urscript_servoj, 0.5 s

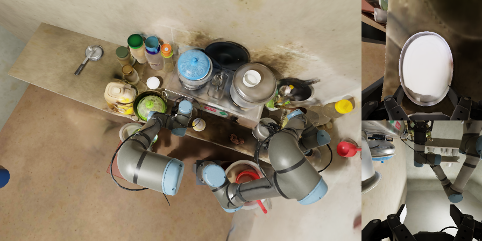R joints -145 -122 -95 -171 134 -24, 221 -435 288, 20 93 32, -97 23 -6, 87. L joints -105 -100 -134 -38 89 -98, 352 -41 1, 0 0 -100, 99 -14 0, 88. Camera 73 -14 1192, 23 0 -97, 2 -100 0
servoj([-2.5386, -2.1256, -1.6629, -2.9843, 2.3320, -0.4162]) # right
rq_move(1) # right
servoj([-1.8348, -1.7406, -2.3310, -0.6547, 1.5453, -1.7018]) # left
rq_move(0) # left

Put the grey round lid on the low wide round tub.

rq_move(0) # right
servoj([-1.8352, -1.7398, -2.3317, -0.6525, 1.5468, -1.7031]) # left
rq_move(23) # left
